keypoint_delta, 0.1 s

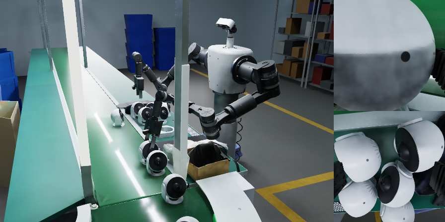R -206 666 2171, 0 100 -1, -31 1 95, 80. L -100 761 1537, -21 91 -37, -46 24 85, 77. Camera 866, 0 34 94, 100 0 0

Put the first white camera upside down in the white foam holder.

R500500500 L501486500516489465478509535
